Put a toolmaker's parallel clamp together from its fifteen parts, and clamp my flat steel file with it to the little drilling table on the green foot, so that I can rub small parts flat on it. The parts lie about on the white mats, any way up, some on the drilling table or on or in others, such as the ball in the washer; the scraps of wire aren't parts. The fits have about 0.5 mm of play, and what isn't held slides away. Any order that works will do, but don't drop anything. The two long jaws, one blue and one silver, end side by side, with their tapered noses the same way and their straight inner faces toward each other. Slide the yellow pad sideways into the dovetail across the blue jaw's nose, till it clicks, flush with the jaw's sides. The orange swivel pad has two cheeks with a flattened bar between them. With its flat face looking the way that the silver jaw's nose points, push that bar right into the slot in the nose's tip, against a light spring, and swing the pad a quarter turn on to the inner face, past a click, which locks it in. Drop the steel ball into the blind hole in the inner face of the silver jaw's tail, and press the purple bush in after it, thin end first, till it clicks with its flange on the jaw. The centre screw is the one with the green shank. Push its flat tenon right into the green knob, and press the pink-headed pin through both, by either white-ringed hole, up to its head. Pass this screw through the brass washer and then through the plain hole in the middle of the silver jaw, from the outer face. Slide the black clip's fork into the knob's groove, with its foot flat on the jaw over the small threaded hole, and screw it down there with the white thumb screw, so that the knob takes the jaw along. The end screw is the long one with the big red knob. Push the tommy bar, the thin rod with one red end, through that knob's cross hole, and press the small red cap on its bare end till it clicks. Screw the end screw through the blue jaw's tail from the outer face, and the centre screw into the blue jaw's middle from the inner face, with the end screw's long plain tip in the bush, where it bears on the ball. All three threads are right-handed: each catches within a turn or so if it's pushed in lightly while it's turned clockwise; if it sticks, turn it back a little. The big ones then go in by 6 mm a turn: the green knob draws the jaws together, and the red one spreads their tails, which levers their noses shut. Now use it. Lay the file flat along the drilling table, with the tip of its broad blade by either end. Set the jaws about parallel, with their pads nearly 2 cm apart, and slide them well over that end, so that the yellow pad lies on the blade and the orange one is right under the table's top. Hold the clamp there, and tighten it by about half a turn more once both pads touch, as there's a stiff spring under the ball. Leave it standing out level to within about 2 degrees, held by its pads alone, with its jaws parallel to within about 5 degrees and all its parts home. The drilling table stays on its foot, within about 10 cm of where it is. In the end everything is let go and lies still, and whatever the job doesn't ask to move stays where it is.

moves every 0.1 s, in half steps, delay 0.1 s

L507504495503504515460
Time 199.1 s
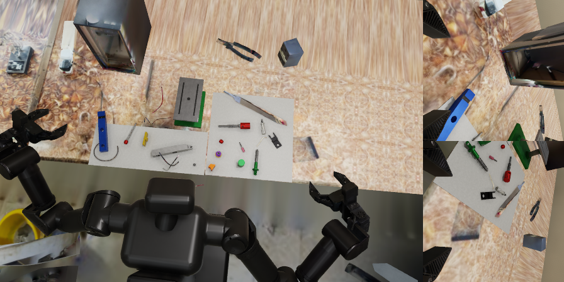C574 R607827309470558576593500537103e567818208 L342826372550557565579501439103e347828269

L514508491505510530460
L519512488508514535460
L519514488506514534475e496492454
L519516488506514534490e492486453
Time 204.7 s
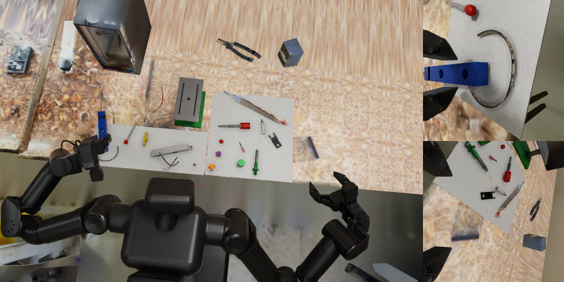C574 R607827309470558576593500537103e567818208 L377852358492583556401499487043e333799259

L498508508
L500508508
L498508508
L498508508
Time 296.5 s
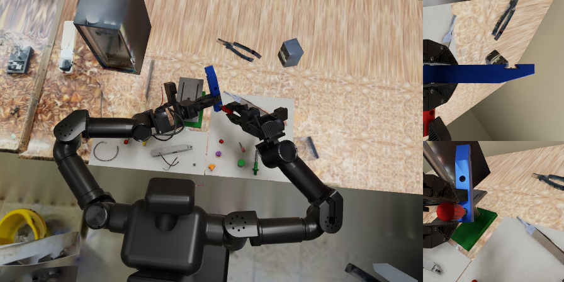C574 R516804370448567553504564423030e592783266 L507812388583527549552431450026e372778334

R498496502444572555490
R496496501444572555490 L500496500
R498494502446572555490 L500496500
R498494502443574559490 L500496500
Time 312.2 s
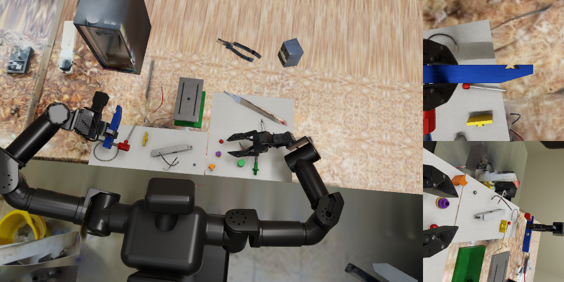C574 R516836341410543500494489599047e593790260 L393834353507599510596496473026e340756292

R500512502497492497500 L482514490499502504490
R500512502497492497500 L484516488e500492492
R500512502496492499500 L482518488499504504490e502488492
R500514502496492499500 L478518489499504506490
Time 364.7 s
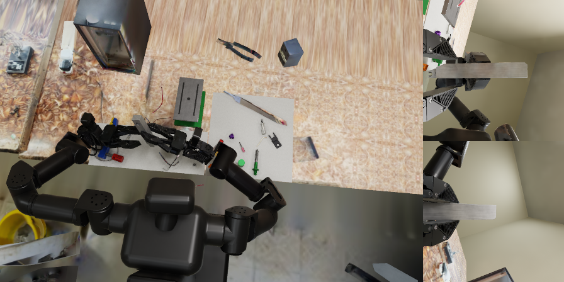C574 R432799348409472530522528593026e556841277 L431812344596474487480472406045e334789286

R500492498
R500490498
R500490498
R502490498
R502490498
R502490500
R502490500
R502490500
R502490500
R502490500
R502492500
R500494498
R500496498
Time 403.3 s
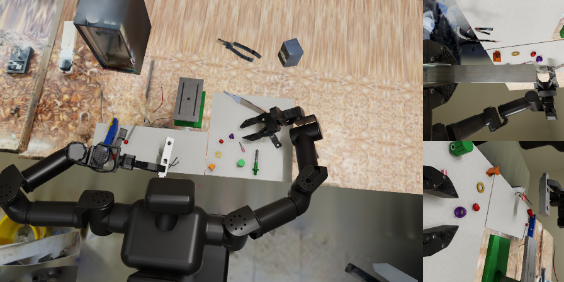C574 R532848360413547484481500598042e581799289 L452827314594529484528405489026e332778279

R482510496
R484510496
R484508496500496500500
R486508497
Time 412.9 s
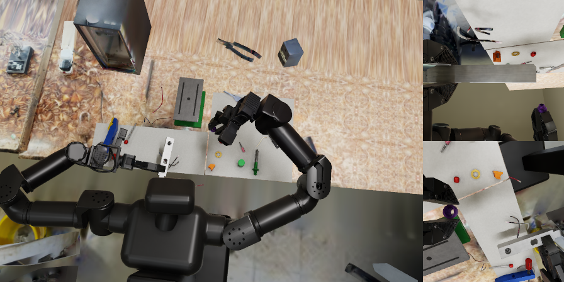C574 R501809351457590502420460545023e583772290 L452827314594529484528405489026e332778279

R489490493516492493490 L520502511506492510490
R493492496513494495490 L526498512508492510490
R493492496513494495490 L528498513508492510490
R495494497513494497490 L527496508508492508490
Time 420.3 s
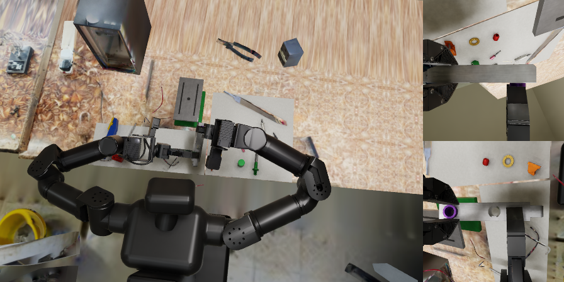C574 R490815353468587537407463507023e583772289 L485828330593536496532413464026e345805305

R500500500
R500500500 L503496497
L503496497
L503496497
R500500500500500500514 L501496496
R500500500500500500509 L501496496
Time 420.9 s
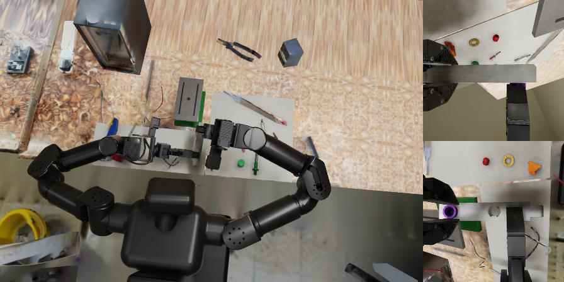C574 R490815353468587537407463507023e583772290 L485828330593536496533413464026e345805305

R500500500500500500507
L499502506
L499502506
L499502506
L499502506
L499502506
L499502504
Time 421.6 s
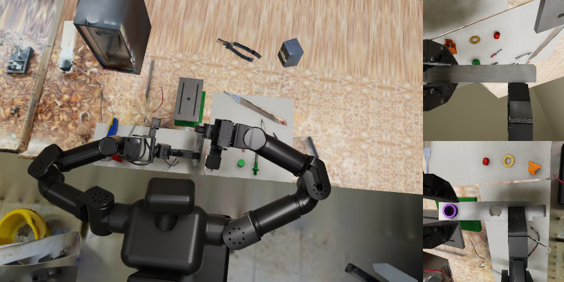C574 R490815353468587537407463507031e583772290 L486828329593536496532412464026e346805305

hold
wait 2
R505490495
R510480492
R514472491
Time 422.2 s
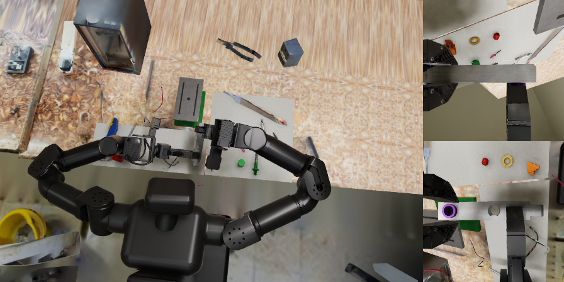C574 R490814352468587536407463507031e583772289 L486828329593536496532412464026e346805305

R514470491
R514472491
R514472491
R514472491500502500500
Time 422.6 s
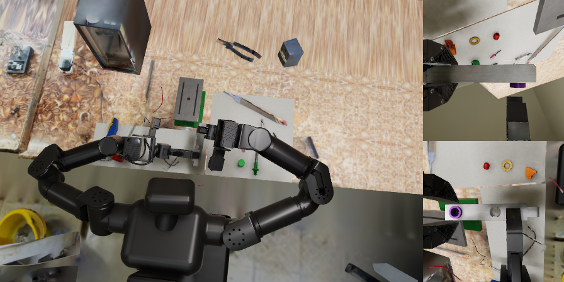C574 R492809350468587536407463507031e584771287 L486828329593536496532412464026e346805305

R512478494
R518494500498508500521
R527506500494514501521
R531512499490516500516
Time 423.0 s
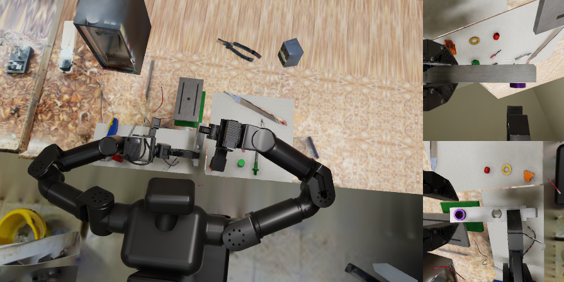C574 R495807349469588536408463511041e585770285 L486828329593536496532412464026e346805305

R531514499490516500506
R520510501492512500500
R519514498492512500500e503514497
R521520497490514500500e503516497
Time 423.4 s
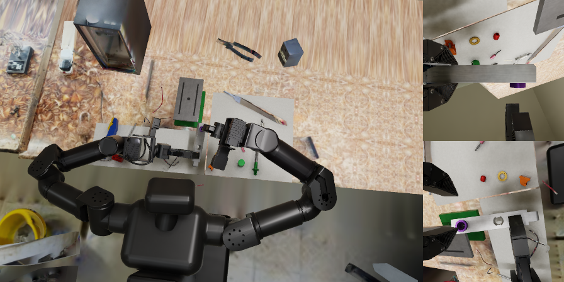C574 R500809349472590533410464523051e586771283 L486828329593536496532412464026e346805305

R521522497490516500500
R521522497490516500500
R515516495492508498500
R514520493492510498500
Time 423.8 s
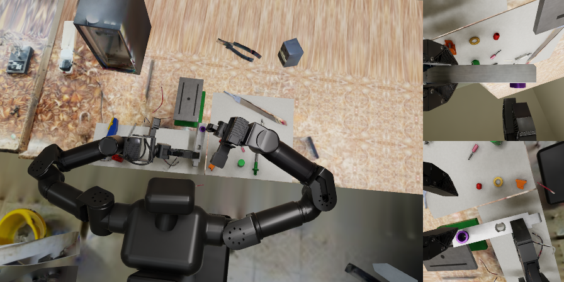C574 R504812349476592530412466534051e587773282 L486828329593536496532412464026e346805305

R515524495490514498500
R516528491488516497500
R516528491488516497500
R510518492492508498500
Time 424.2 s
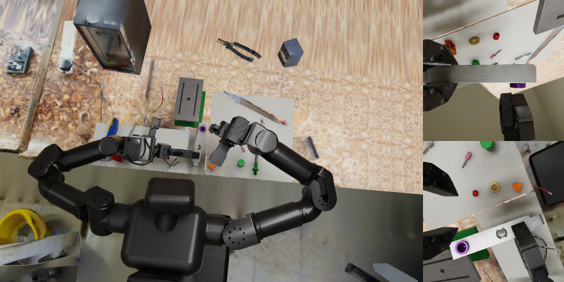C574 R507817348480594526416469545051e587774282 L486828329593536496532412464026e345805305

R506516493494506499500 L488498506
R506516493494508499500 L477494511
R508520492494510499500 L473494512
R508520494494510499500 L473492512
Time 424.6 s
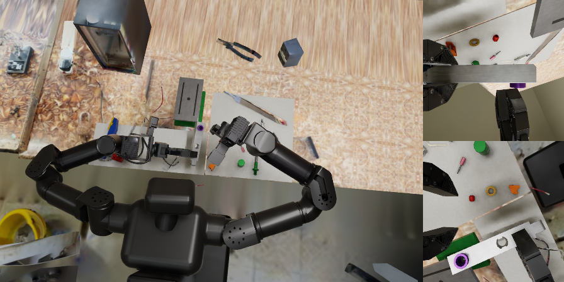C574 R508820348482595524419472551051e587774282 L483827331593536496532412464026e344803304

R508520492493508496500 L473492512502502502490
R506520491493508496500 L472492514
R504520493494508499500 L475490513
R502520492492508498500 L475492513
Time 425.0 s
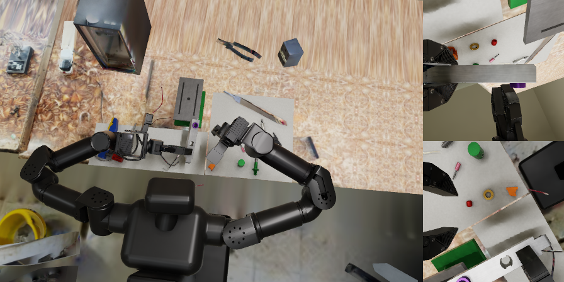C574 R509823347485597521422475557051e587775282 L478826333593537495533413463026e342799302

R502520490493508496500 L475492513500500502490
R500520490493508496500 L474492515
R500520490495508497500 L474490515
R500522490495508497500 L474490515
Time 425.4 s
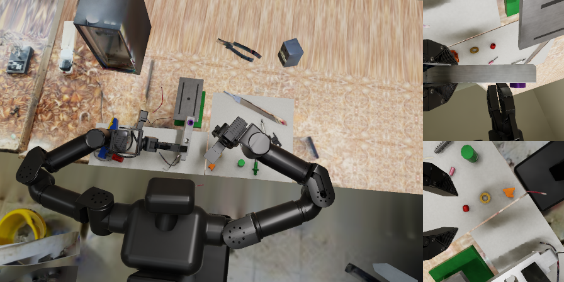C574 R510827345488598517426479564051e587775283 L473824335593538495533413463026e340796300

R501522488492508498500 L474490515
R500520490492508498500 L474492515500500502490
R498520489493508496500 L476490515
R497522487493508496500 L476488515
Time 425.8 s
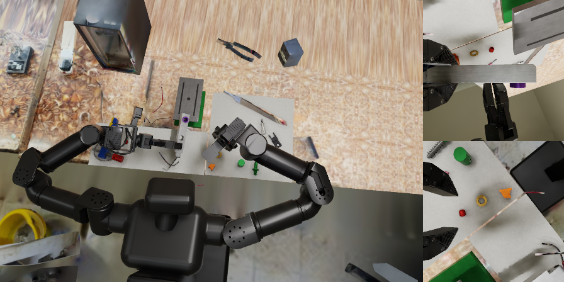C574 R510831344490599514430483569051e586776285 L467823338592538495534413464026e339794298

R495522487493508496500e493490511 L476486515
R497522487493508496500e493488511 L478488517
R496518491495506497500 L480488516
R496516491497506497500 L480488514
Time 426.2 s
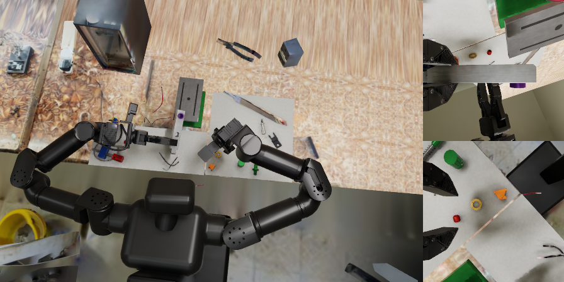C574 R509835342493599510434488574051e585775287 L463821341592539495534413464026e338792298

R496514491497506497500 L481488512
R496514491497506497500 L483490511
R496514491495504497500 L491488510
R494516490494504499500 L495486511
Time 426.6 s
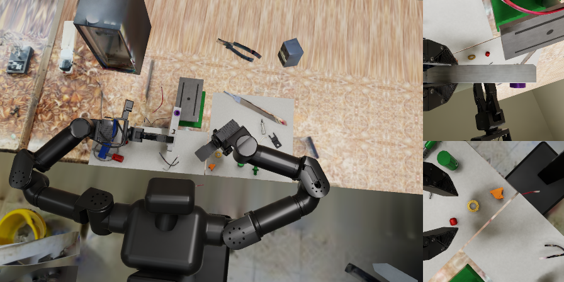C574 R509837341495600508438491578051e583775289 L459819344592539496535414464026e338791297

R494514492496504499500 L500486510
R496514491497504497500e494490509 L500488508
R494512490497504497500e491486510 L501488506
R495508495 L499490506500500498490
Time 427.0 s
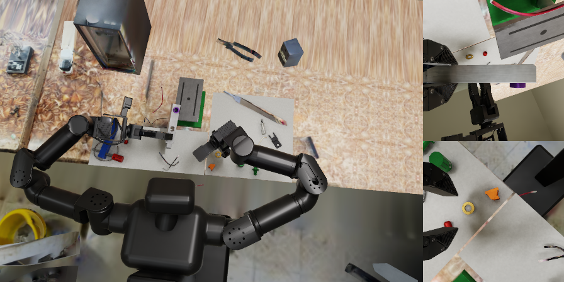C574 R508840339497600505440494580051e582775291 L459817346592539496535414464026e339791299

R497506497498502500500 L499490504
R497508495496504499500 L499492504
R497508495 L499492506498500498490
R497508495497502497500 L501492504
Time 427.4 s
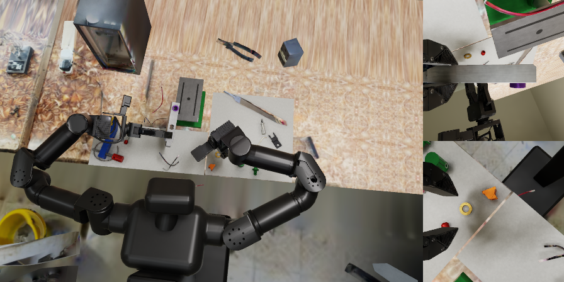C574 R507842339498600503442496581051e581774293 L459816348592538496534413464026e339791299

R497508495 L501492504
R497508495498504500500 L500492502
R497510495 L499490504
R495510493496502499500e494488507 L501490504
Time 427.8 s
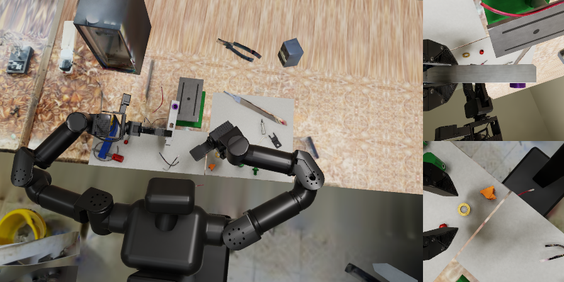C574 R507843338499600502444497583051e580774294 L458815349593537496534413464026e339792300

R495510493e492486508 L501490504500500498490
R498504500498504498500 L499492504
R498504498 L499492504
R498502498 L500494502
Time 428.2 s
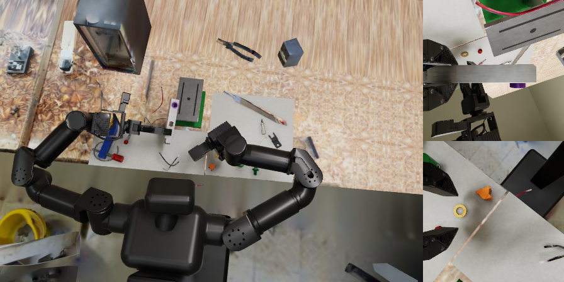C574 R506845337499600500446500584051e579772295 L458813350593537497533413464026e340792301

L502496498
hold
hold
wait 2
R500510500500500498484
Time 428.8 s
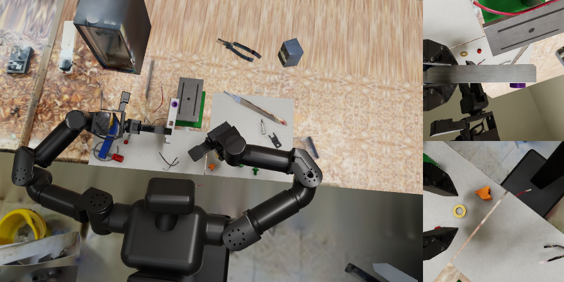C574 R506845337499600500446500584051e579772296 L458813350593537496533413464026e340792301

R500518498500500498484
R501522496500500500488
R500522498
R502514498
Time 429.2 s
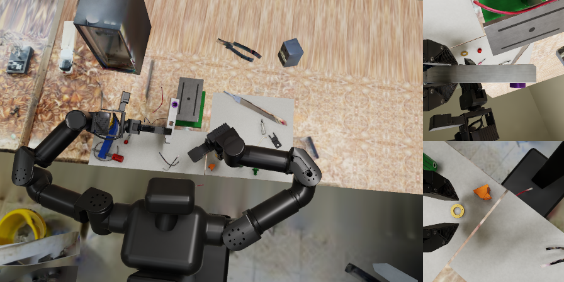C574 R506848337500600501446499584037e579773296 L458813350593537496533413464026e340792301

R502512498
R502514500
R502516498
R502514498
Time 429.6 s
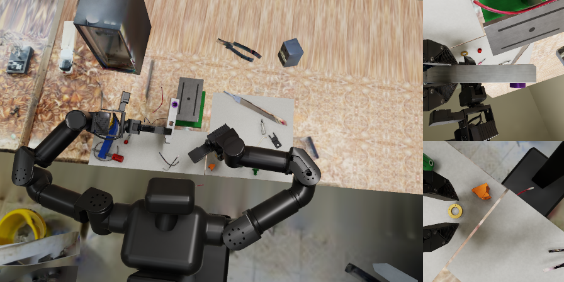C574 R506851337500600501446499584036e579774296 L458813350593537496533413464026e340792301

R502512500
R500510500
R500510500
R502508500
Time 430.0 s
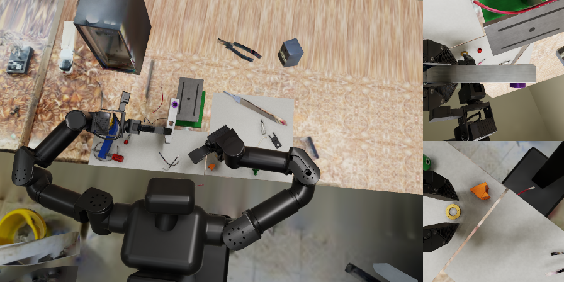C574 R506853336500600500446499584036e579775296 L458813350593537496533413464026e340792301

R502508500
R502508500
R502510500
R500510502
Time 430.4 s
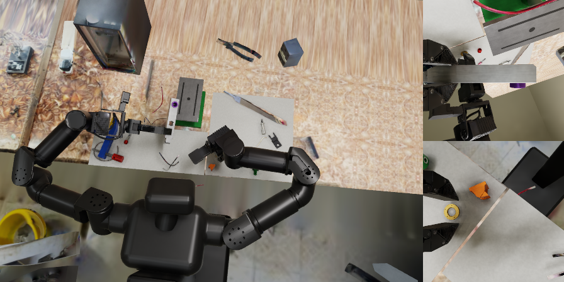C574 R506854336500600501446500584036e579776297 L458813350593537496533413464026e340792301

R500510502
R502510502
R502510500
R502508500
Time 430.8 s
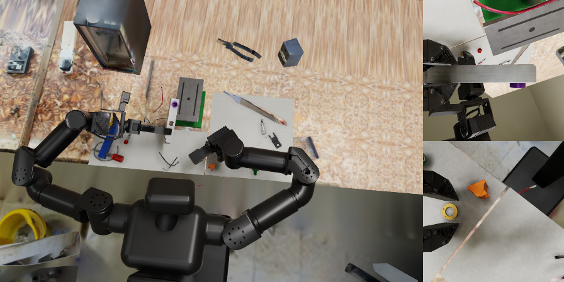C574 R506856336500600500446500584036e579776297 L458813350593537496533413464026e340792301

R500506500
hold
hold
hold
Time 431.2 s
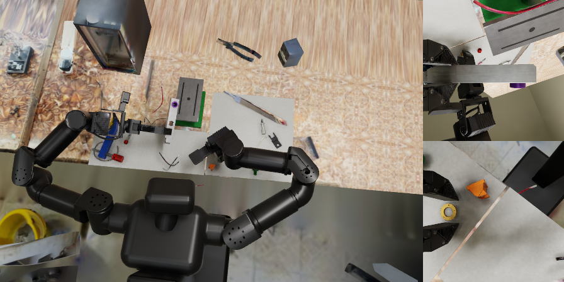C574 R506857336500600500446500584036e579777297 L458813350593537496533413464026e340792301

hold
R502502502
R502504502
R500506500
R500506500
R500504500
R500504500
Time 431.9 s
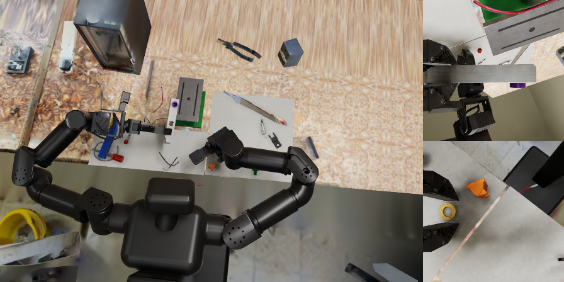C574 R506858336500600500446500584036e579777297 L458813350593537496533413464026e340792301

R500500500
hold
R500498500
R500496498
hold
R500496498
R500494500
R500494500500500500463
R502496500500500500463
R502498500500500500472
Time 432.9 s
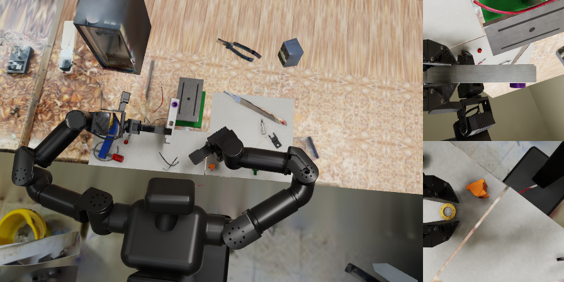C574 R506857336500600500446500584028e578777297 L458813350593537496533413464026e340792301

R500498500500500500472
R500498500500500500472
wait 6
L489494502509502496490
L479488501517504496490
L473484502519504496490
L477486501517504498490
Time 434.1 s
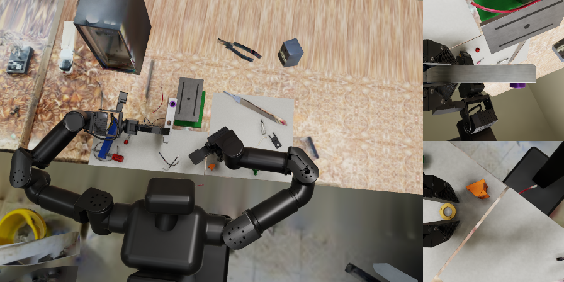C574 R506857336500600500446500584028e579777297 L456811350594534497530415456026e339790299

L477488501519504496490
L477486501526506496490
L477488503523504497490
L477486503528504496490
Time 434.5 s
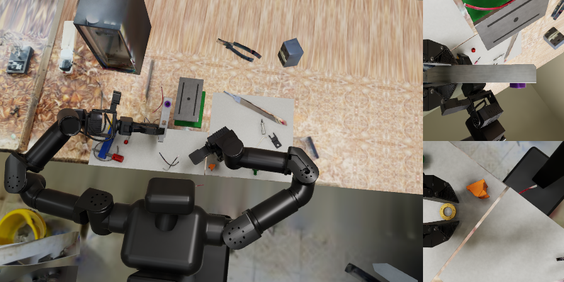C574 R506857336500600500446500584028e579777297 L451809351595532498525422443026e336787294

L477484503532506493490
L484490500519504496490
L486494499521504497490
L484490500532508495490
